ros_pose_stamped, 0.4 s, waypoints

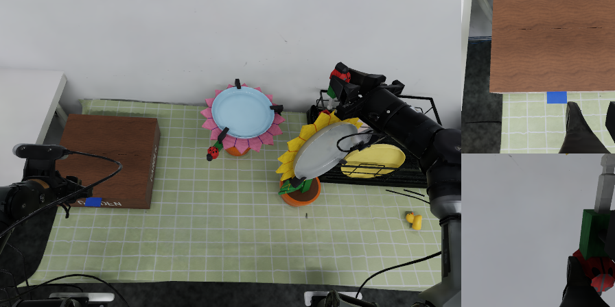R 399 -256 475, 87 45 -22, -46 89 1, 30. L 256 299 260, 49 -1 -87, -4 -100 -2, 25. Camera 5 -2 893, 47 -7 -88, -1 -100 8
right_pose: {position: {x: 0.3991, y: -0.2557, z: 0.4751}, orientation: {x: -0.184, y: 0.758, z: 0.150, w: 0.607}}
right_gripper: {position: 0.0296}
left_pose: {position: {x: 0.2560, y: 0.2987, z: 0.2597}, orientation: {x: -0.968, y: 0.022, z: -0.251, w: 0.003}}
left_gripper: {position: 0.0252}

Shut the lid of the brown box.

right_pose: {position: {x: 0.4029, y: -0.2548, z: 0.4603}, orientation: {x: -0.185, y: 0.757, z: 0.144, w: 0.610}}
right_gripper: {position: 0.0165}
left_pose: {position: {x: 0.2362, y: 0.2975, z: 0.3010}, orientation: {x: -0.952, y: 0.024, z: -0.306, w: 0.013}}
left_gripper: {position: 0.0298}
